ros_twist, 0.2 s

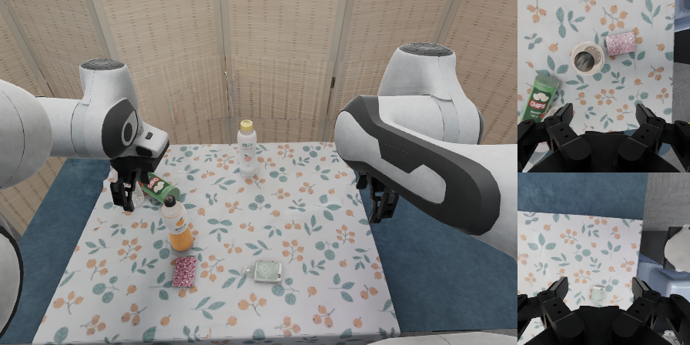R 328 -252 308, -1 1 -100, -100 1 1, 85. L 440 260 245, -3 8 -100, -98 21 5, 85. Camera -82 3 832, 70 -5 -71, -7 -100 0

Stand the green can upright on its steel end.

right_twist: {linear: {x: 0.000, y: 0.000, z: 0.000}, angular: {x: 0.00, y: 0.00, z: 0.00}}
right_gripper: {position: 0.085}
left_twist: {linear: {x: 0.113, y: 0.005, z: -0.064}, angular: {x: 0.07, y: 0.00, z: -0.25}}
left_gripper: {position: 0.085}
